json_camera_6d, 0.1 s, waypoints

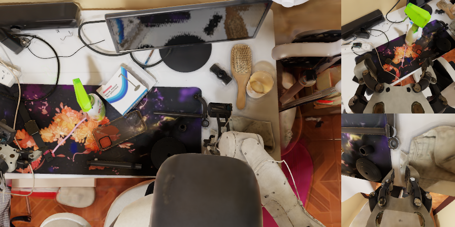R 133 92 1443, -22 0 98, 98 4 22, 28. L -390 58 1245, 40 -61 69, 88 47 -9, 120. Camera 1473, 0 -17 -99
{"right": {"position": [0.133, 0.092, 1.443], "rotation": [0.042, -0.999, 0.009, 0.975, 0.043, 0.218], "gripper": 0.028}, "left": {"position": [-0.390, 0.058, 1.245], "rotation": [0.264, -0.641, -0.720, 0.879, 0.467, -0.093], "gripper": 0.120}}

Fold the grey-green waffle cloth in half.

{"right": {"position": [0.135, 0.090, 1.451], "rotation": [0.041, -0.999, 0.015, 0.977, 0.043, 0.208], "gripper": 0.028}, "left": {"position": [-0.390, 0.058, 1.245], "rotation": [0.264, -0.641, -0.720, 0.879, 0.467, -0.093], "gripper": 0.120}}
